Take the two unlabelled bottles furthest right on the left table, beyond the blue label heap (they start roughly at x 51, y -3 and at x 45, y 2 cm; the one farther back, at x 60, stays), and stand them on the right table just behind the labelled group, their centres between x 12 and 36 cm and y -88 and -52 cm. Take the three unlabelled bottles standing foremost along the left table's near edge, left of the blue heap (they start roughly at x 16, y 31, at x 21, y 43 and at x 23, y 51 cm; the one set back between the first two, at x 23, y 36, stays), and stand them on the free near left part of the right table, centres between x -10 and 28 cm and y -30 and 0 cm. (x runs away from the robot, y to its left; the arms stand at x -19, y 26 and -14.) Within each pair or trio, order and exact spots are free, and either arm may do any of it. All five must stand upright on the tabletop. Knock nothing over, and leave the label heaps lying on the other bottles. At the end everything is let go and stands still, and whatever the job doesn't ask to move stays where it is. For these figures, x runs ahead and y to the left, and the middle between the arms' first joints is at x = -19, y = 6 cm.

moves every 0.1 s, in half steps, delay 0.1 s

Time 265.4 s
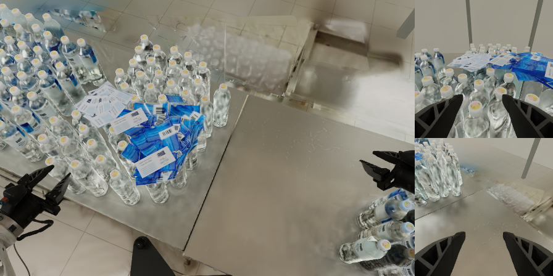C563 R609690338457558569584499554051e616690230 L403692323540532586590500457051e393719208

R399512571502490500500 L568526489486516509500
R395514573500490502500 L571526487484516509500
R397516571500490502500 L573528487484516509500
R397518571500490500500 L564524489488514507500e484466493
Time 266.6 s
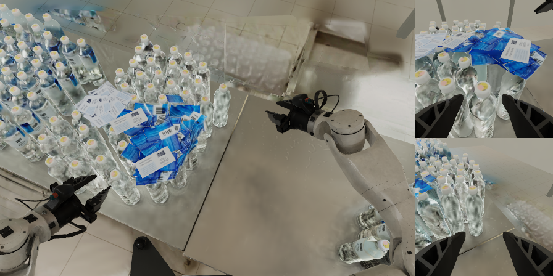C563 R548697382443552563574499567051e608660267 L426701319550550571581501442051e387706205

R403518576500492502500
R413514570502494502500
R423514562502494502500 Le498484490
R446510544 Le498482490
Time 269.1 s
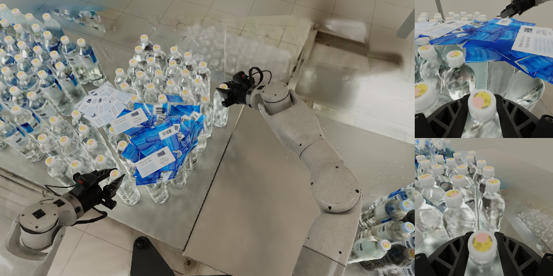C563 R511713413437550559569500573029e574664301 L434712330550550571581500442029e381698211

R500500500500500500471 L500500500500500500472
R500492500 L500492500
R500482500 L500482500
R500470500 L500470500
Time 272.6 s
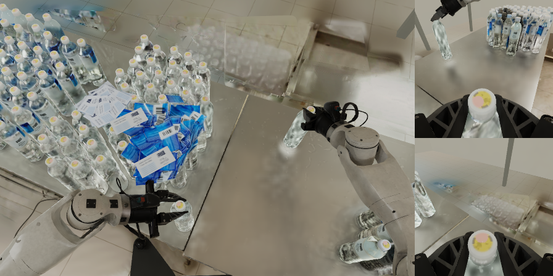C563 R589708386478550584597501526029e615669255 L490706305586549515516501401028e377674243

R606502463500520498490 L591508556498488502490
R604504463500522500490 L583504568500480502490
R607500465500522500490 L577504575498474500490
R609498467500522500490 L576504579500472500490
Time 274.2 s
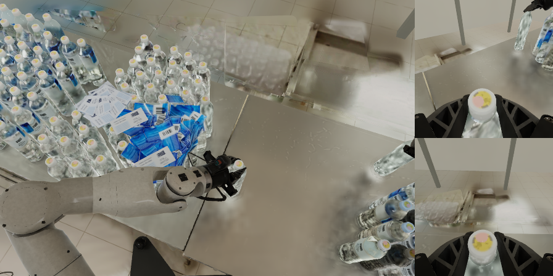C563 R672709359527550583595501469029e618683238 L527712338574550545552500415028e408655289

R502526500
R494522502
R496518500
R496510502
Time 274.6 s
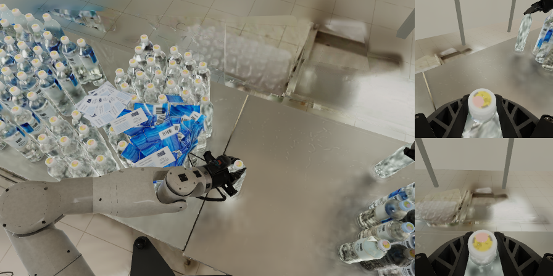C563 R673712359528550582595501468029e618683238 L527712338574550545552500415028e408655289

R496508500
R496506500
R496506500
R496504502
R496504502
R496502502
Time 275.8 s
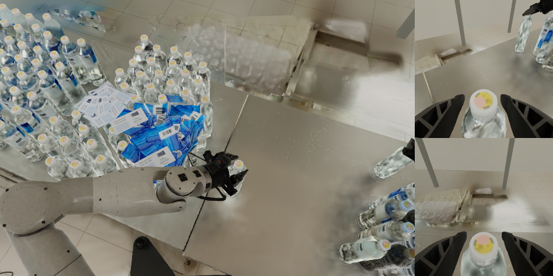C563 R672712360527549583595500468050e618683238 L527712339574549545552500415050e407655289

R502506496
R504506496
R504506496
R499494486 L490492492
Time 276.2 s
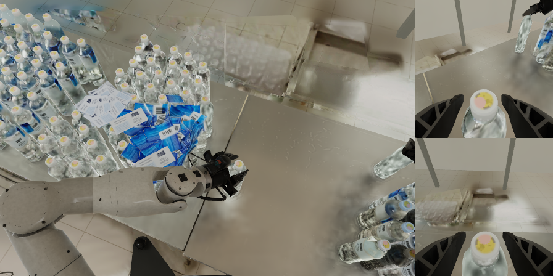C563 R672713360527549583595500469051e618683237 L527712339574549545552500415050e407655288

R495484476 L481482487
R485462471 L469466481
R480450463 L463458474
R484454467 L467462477
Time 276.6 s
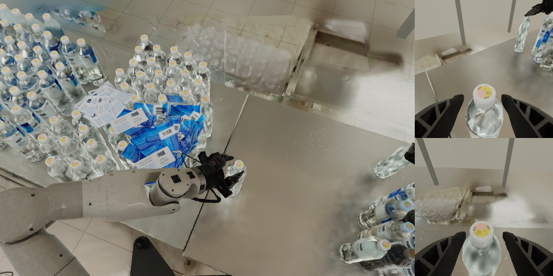C563 R671710353528551581595500468051e617687233 L522708336574550545552500415050e403654285

R487462475 L475472481
R491478488 L488484491
R496488498 L498494496
R496496500
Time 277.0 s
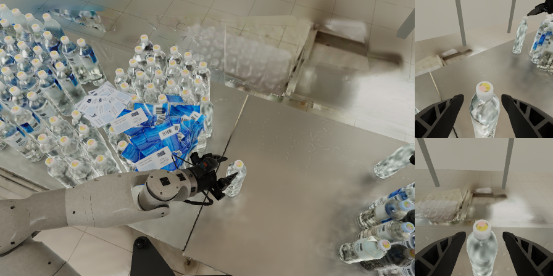C563 R670704349528550582595500468051e616690229 L517703333574550545552500415050e398653279

R498496500
R498496502
R498496502
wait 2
R480498507500494500500 L488496491500504500500
R462498512500490500500 L477496479500508500500
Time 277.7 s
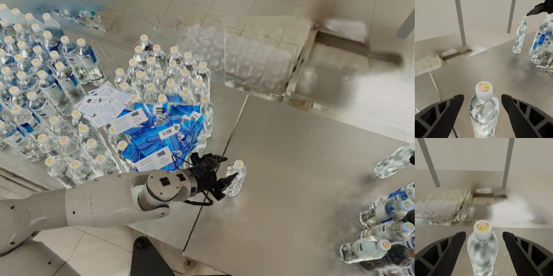C563 R668704349526550583595500470051e616690229 L517703332575550544551500414050e395653277

R433500519500482500500 L456494466500512500500
R411502524500474500500 L444494454500518502500
R389502529498468500500 L427492443500522500500
R379502533498466500500 L419490432500526500500
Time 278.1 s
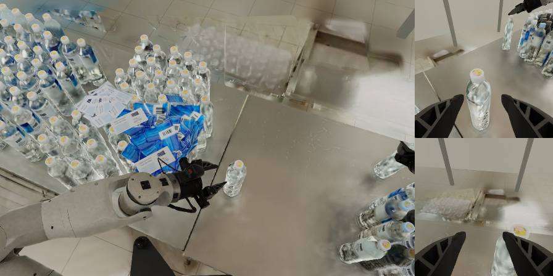C563 R654703353514550586599500484051e616690229 L507701324579550536541500409050e387657267

R370500538500464500500 L411490432500524500500
R369504536500464498500 L409488436500522500500
R369504534498464498500 L405490444500516500500
R369504536498462500500 L402488450500508498500
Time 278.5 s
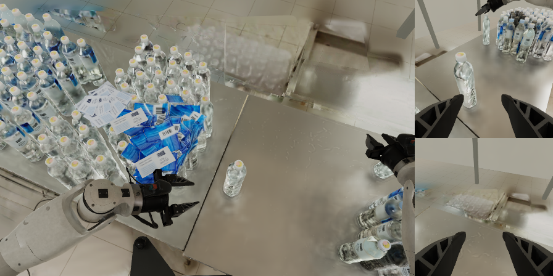C563 R628703361492549587600500509051e617688231 L489699310584550521524500403050e376672244

R369504536498462500500 L396488465500496498500
R373508534498464500500 L393488479500486500500
R371506534498464498500 L392492497500474500500
R373508532498464498500 L386494511502464498500
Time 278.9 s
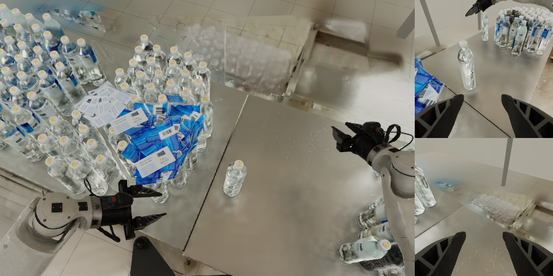C563 R601702368470549582594500535051e618681239 L467698303583551524528500404050e377690223

R373506532498464500500 L391498521500460498500
R377508534498466500500 L395502527500458500500
R377508536498466498500 L401506528500458500500
R377508534498464498500 L403506530500458498500
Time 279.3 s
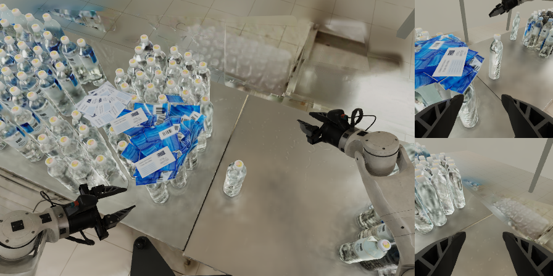C563 R571701376447549569579500561051e614670255 L442697308571550550557500418050e384702208

R381508533498464498500 L407508534500458500500
R381508535498466498500 L409508534500458500500e519526485
R379508535498466498500 L411510532498458500500e518526489
R379504535500466500500 L411508534500458498500
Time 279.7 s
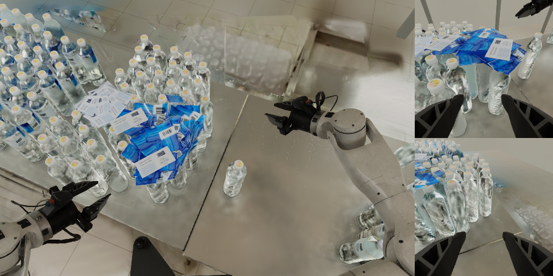C563 R544702383431550552560500580051e605663273 L423699315552550569580500440050e388707203

R382504537500466500500 L413508534500458500500
R382506537498466498500 L415508532500460500500
R391504535500470498500 L425508527500466498500
R405502532500474500500 L433510523498468498500
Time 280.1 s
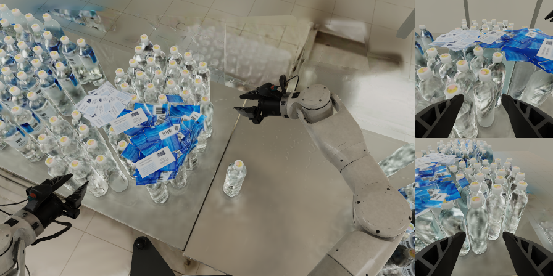C563 R522702388421550535541500591051e591660289 L408700321533549580592501462050e390709203

R433502527500482500500 L451508516498476500500
R453504522500488500500 L466506512498486500500
R481502513 L482504505500492500500
R494502506 L494506500
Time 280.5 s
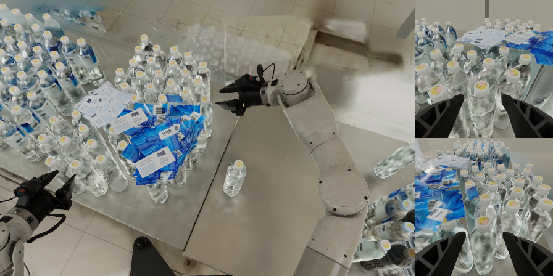C563 R508702392417550524528500596051e576663300 L399701324520550584597500476050e389707202

R504500502 L500504500
hold
hold
R494510502500502500491 L502512508
R486518505500504500491 L503522516
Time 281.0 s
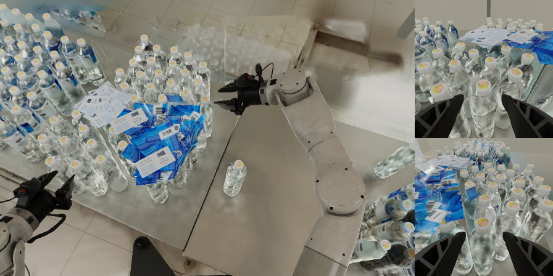C563 R508702393417550525529500596049e575663300 L399701324520550585597500477050e389707202

R470530505500504500495 L507532530
R462534508500504500500 L508540538e480468509
R452534506 L510538544e475460513
R452532510 L510540546
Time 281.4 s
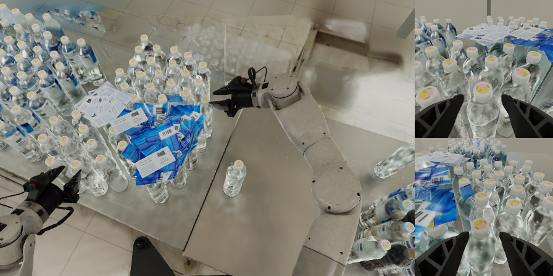C563 R503707395418550528532500595042e573665302 L400707331520549585597501477050e387704203

R462524512 L510530538
R474518511e468500511 L507522530
R486508507500500500460e480494505 L503510516500500500460e488480511
R500508502500500496460 L500502504500500500460e494484502
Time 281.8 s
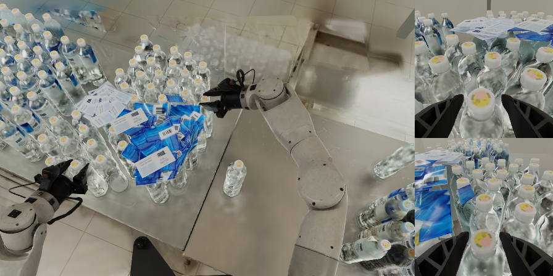C563 R495712397417550527531500595029e567667304 L402713339520549585597500477036e383700208

R504500502500502498472 L496502500498500500464
R502500502500500500472 L498502500498500500472
R502500500500500500472 L498502500500500500472
L498502500500500500472
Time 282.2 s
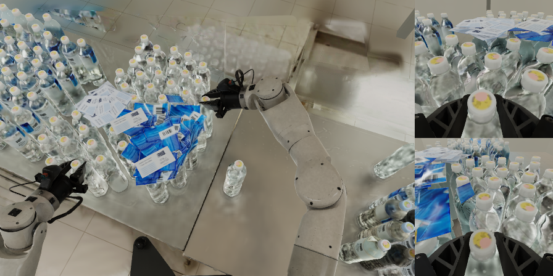C563 R495712397418550527531500595029e566667304 L402713339520550584597500477029e383698208

R500492500 L498492500
R502482500 L498484500
R500470500 L500472500
R498458502 L500460504
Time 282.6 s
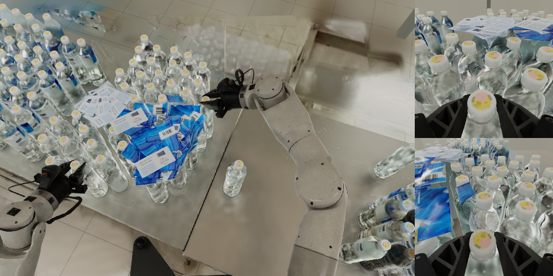C563 R496711397418551527532501595029e566666304 L402712338520551583597499477029e382698209

R498466502 L500466506
R498478504 L500480504
R496486502 L500488502
R496486502 L500488504e498490498
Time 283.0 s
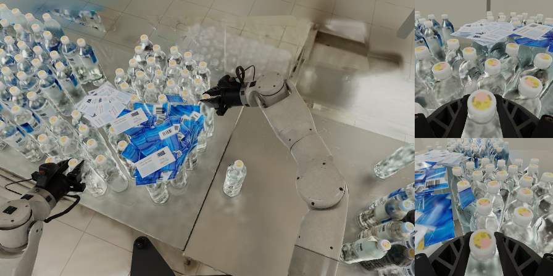C563 R496708397418551527532501595029e566664304 L402709338520551584597500477029e382698209

R496486502 L500488504e498490498
R496486502 L500490504
R498488502 L500494502
R498492502 L500496502
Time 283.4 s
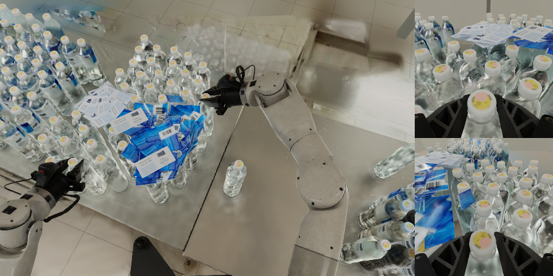C563 R496707397418551527532501595029e566664304 L402708338520550584597500477029e382697209

R500496502
hold
hold
hold
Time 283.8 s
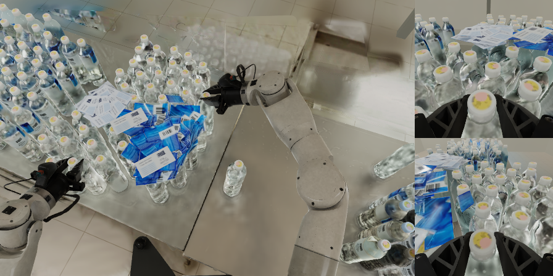C563 R496707397418550528532500595029e567664304 L402708338520550584597500477029e382697209

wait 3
R516500497500504500490 L501500486500506500490
R532500495500508500490 L505500474500512500490
R562500489500514500490 L510502460500520500490
R577502485500520500490 L520500451500526500490
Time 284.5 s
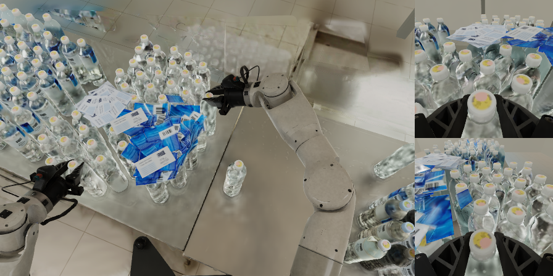C563 R500706397419550531536500593029e572663301 L404708335526550583595500470029e383697206

R597502478498524498490 L534502446498530500490
R605500469498526498490 L550502444498534500490
R613500469500528500490 L572502445500538500490
R611500467500526500490 L586502448500540500490e508516494
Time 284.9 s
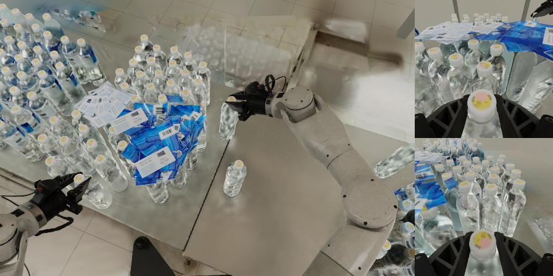C563 R521707393426550546553500585029e589659290 L413707324545550574585500448029e386697201

R609502467500526500490 L600502449498540500490e502520506
R609500469500528500490 L604500453500540498490
R611500469500528500490 L610502453500542500490
R609498467500528500490 L610504455498542500490
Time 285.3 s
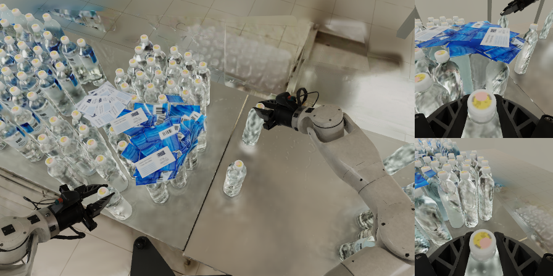C563 R547707387439550561571500570029e605661273 L435707313567550555563501423029e385698203

R609500469500528500490 L612504455498542500490e482502541
R607500469500526500490 L612504457498542498490e478500551
R609500469500528500490 L613502465498540500490
R609498471502528500490 L615502471498538500490
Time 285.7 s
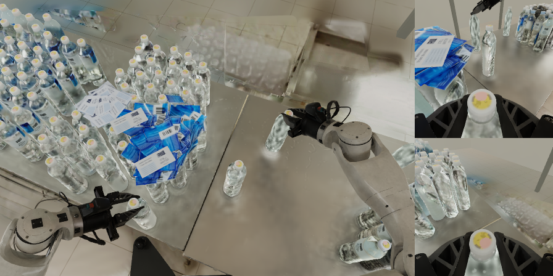C563 R568707382451550571583501556029e613666259 L456708306579550536541501409029e381696211

R607498471502528500490 L617502479500534500490
R607498471500528500490 L616502487498530500490
R607496471500528500490 L614504497498522500490
R607492473502528500490 L610504507498516500490
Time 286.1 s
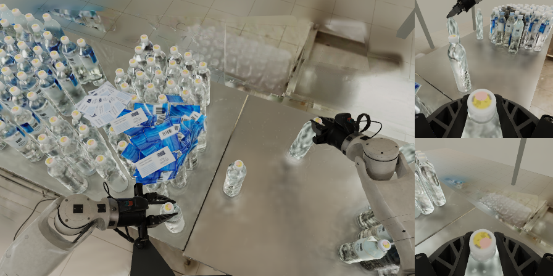C563 R594708375470551581594501535029e617676246 L483707303585550515517501401029e376680235

R607492473504528500490 L609506515498506500490
R609494473502528498490 L607508523
R611494473502528498490 L606504531498494502490
R613494473502530500490 L604502537498488502490
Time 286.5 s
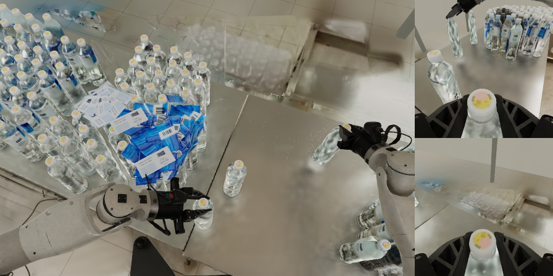C563 R617707369487551585599500515029e618683238 L507708308586550514516500401029e383663261

R613496473502530500490 L592504536500486500490
R613496473502528498490 L580506532500488500490
R601498475500526498490 L559510525500490500490
R587500478500524500490 L543514520500492500490
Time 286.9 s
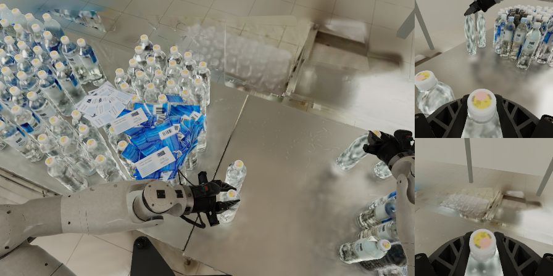C563 R637707364503550586600500497029e617687234 L523708313584550521524500403029e395656278

R563506483500516500490 L519520513
R548512488500512500490 L504520508
R522516495 L496518506
R506524498 L496514502
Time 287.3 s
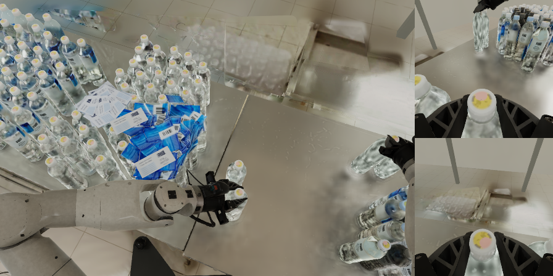C563 R649708361513550586599501485029e617687233 L527712315584550523527500404029e400656283

R496522500 L498508502
R496516500 L498504502
R498508500 L498502502
R498506500 L498502502
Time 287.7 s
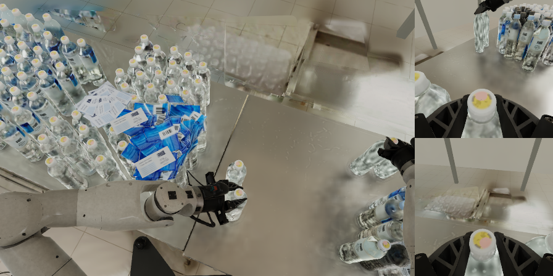C563 R650712361513550585599501485029e617688233 L527713315584550523527500404029e400656283

R496504500 L498504502
R498502500 L496504502
L496502502
R498502500 L496502502
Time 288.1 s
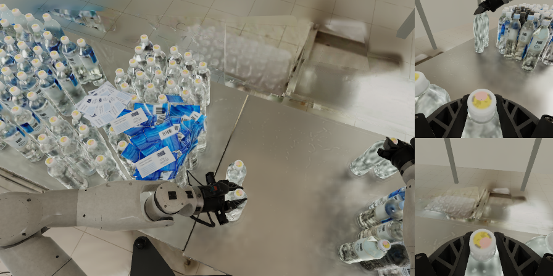C563 R650712361513550585599501485029e617688233 L527713315584550523527500404029e400656283

R498502500
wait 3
R498502500500500500523 L500502500500500500523
R498502500500500500523 L500502500500500500523
R500504498500500500519 L500502500500500500519
R502504496
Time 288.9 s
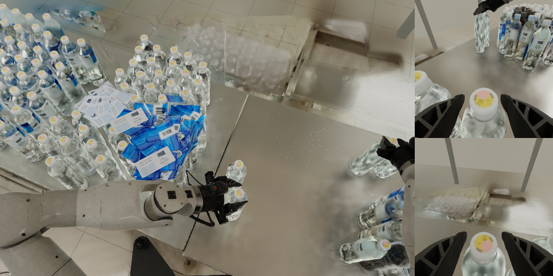C563 R649711362513550586599500485049e617688233 L526713315584550523527500404049e400657283

R500504498
hold
hold
R498494490 L490490496
R497484480 L480480493
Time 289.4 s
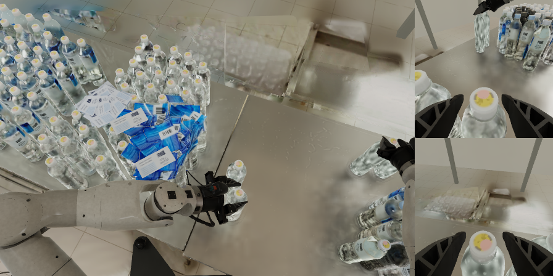C563 R649712361513550585599500485050e617689231 L526712315584550523527500404050e398657281

R496466466 L465468488
R494454456 L457460484
R492448452 L463462488
R492446452 L471470487
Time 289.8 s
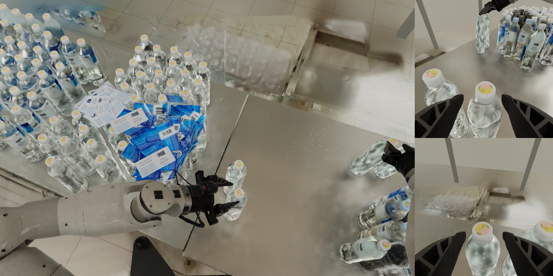C563 R648706353513551585599500485050e616692228 L519707314583550524527500404050e392656275

R494458464 L486484493
R497470474 L498494496
R499486486 L502498496
R500494496
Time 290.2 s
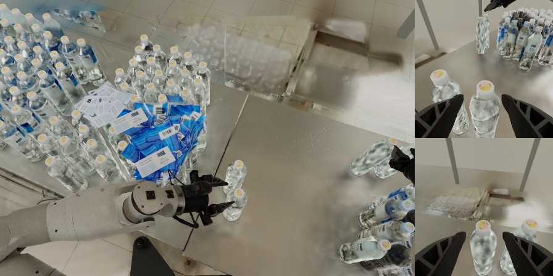C563 R647698347513550586599500485050e615695224 L516704313584550524527500404050e389657271

hold
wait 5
L484498495500502500500
L466496492500504500500
L435492487500506500500
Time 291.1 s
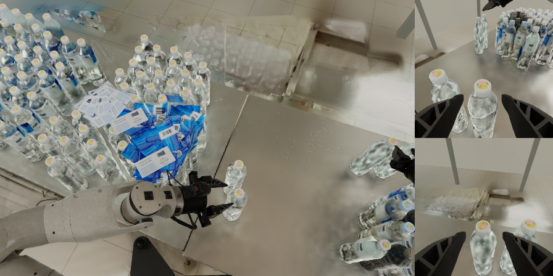C563 R647698346513550586599500485050e615695224 L514703311584550522526500403050e387658268

L417488480500508500500
L397486477500508500500
L387486473500506500500
L381484479
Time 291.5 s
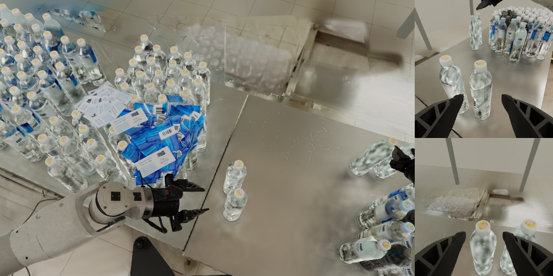C563 R647698346513550586599500485050e615695224 L495701306585551516519500402050e378669249

L379484481500494498500
L376484494500482498500
L376486498502474498500
L376490510502472498500
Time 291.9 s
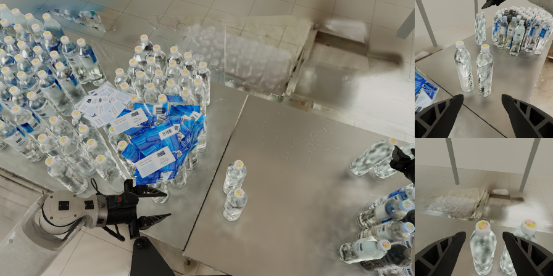C563 R647698346513550586599500485050e615695224 L470698303583551522526500403050e376688225

L375496518500472500500
L373500528500472500500
L373502532500474498500
L374506538500478498500
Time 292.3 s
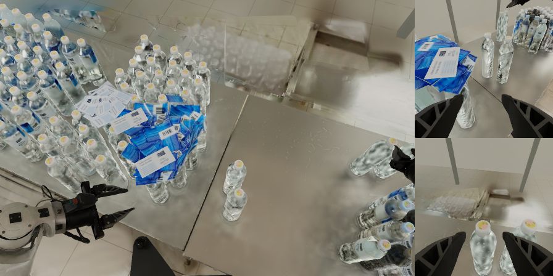C563 R647698346513550586599500485050e615695224 L444698306578550538543501410050e381698212

L374508542500480498500
L374508542500480498500e496502510
L374508542500482500500e493500518
L376508542500482500500
